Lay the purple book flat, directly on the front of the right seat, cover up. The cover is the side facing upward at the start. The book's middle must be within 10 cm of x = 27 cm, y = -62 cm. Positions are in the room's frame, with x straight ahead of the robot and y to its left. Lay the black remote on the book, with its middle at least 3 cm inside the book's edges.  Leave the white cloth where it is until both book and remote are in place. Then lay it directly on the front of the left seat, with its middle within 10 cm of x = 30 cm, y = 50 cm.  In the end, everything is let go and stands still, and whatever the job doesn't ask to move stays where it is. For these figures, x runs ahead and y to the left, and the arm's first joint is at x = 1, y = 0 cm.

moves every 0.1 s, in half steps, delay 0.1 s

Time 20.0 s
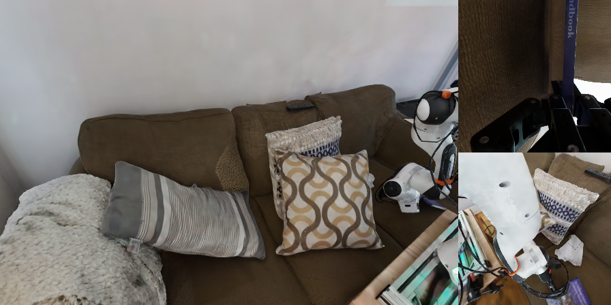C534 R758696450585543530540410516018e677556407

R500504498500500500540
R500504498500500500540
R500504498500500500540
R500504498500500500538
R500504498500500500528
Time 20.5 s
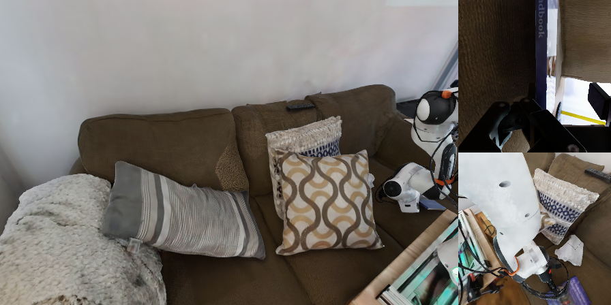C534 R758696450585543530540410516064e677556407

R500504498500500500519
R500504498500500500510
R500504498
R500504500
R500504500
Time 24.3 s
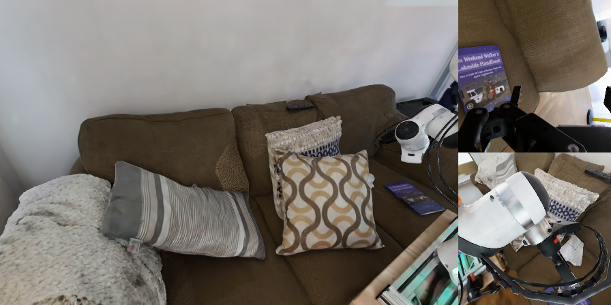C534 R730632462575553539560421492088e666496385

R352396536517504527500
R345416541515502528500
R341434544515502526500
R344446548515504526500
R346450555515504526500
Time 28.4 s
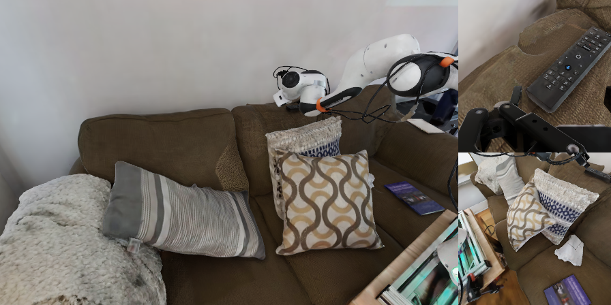C534 R597615541536558574589504454088e631536400

R515560548
R513552546
R508540543
R507530539
R504516532
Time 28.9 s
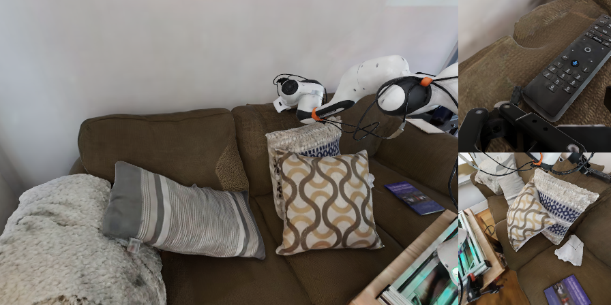C534 R600625547536558573589503454088e632550402

R502508522
R513502504503504504500
R524504487502510502500
R531504470502516502500
R534502453502522502500
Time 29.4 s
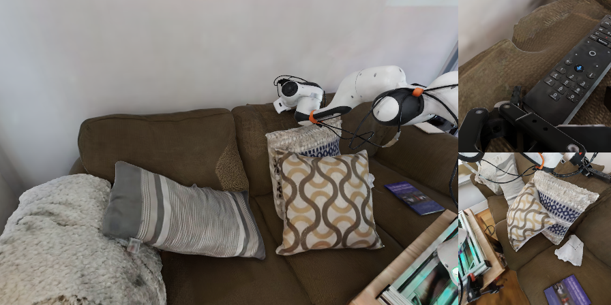C534 R601626549537558573588504452088e632557402

R532500445500522500500
R532498443500522498500
R526494454502516498500
R520490468504510499500
R518488478504506499500
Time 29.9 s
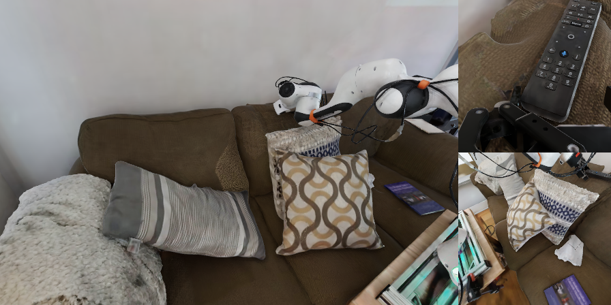C534 R604628543544559568582504443088e631551402

R517488485504504499500
R516488487
R514488487
R510492488
R507504484
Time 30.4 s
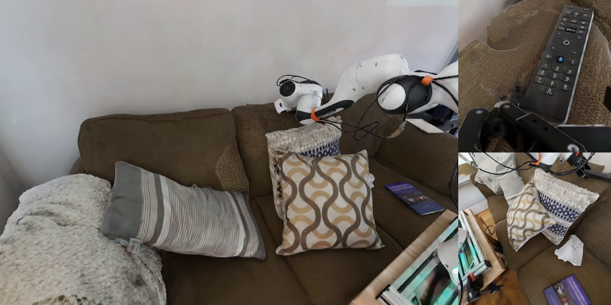C534 R605625543545557568581505442088e631548401

R505520483
R503528485
R500526490
R497516496
R494506503
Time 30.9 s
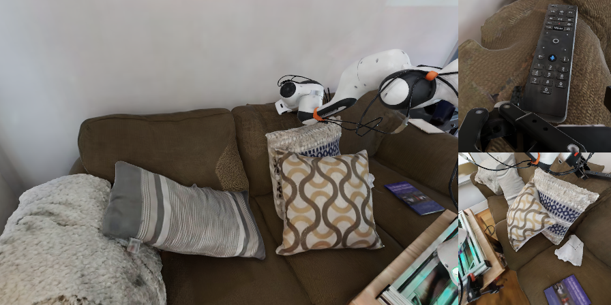C534 R607626540546557568581505441088e630544401

R495498507
R495496507
R497498507
R497498507
R499498506
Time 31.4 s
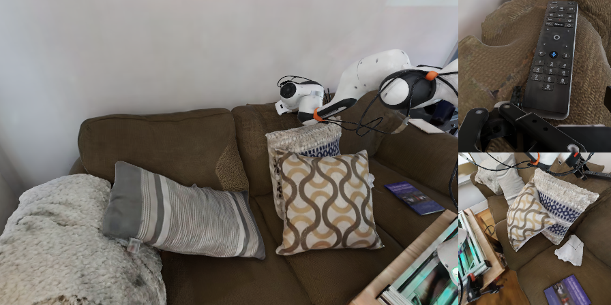C534 R606626540546558568581505441088e630544401

R499498506
R499500504
R499502504
R500504502
R500504502
R500504502
R500504502
R494504511
R486502521498500502500
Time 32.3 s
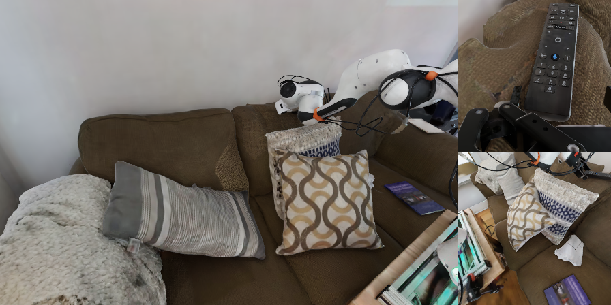C534 R606626541545557568581505442088e631545401

R495502529493498507500
R506504533490498512500
R516506534488500514500
R520504533488500514500
R512506522492498512460
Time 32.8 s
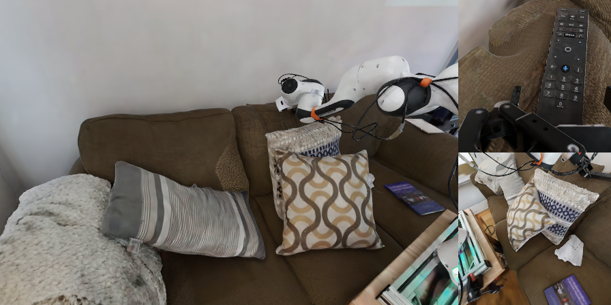C534 R607625546543560567581507442088e632550402

R502508510494498509460
R494510501495500507460
R489508496495500505460
R489508496495500505460
R491506496494500503460
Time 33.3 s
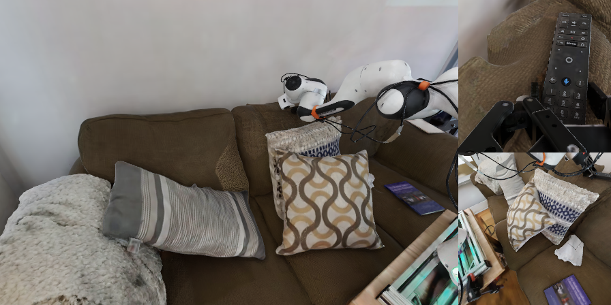C534 R608625548541562567582508443050e634554403

R495510495494500503460
R497510494496500503460
R499510494498502500460
R501510494498502500460
R501510494
